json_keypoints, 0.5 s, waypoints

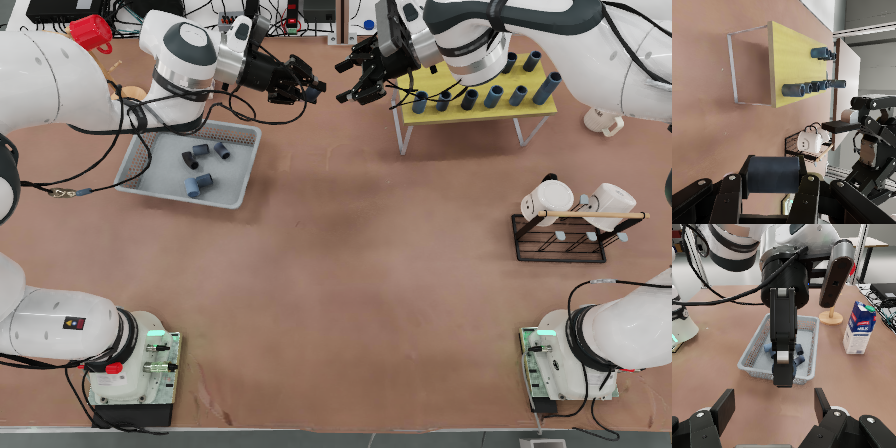R 502 21 349, -3 85 -53, 100 3 0, 76. L 508 72 315, 1 -86 -51, 1 -51 86, 42. Camera -91 18 1046, 36 1 -93, 0 -100 -1
{"right": {"points": [505.8, -80.7, 412.5, 454.1, 19.7, 349.6, 550.3, 23.0, 349.4]}, "left": {"points": [507.1, 175.9, 375.8, 508.4, 56.7, 341.8, 507.8, 88.1, 288.4]}}

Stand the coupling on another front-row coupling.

{"right": {"points": [515.1, -43.1, 387.2, 465.3, 60.1, 327.4, 561.3, 61.9, 327.5]}, "left": {"points": [509.3, 175.8, 374.9, 511.4, 66.4, 324.4, 511.2, 77.2, 305.6]}}
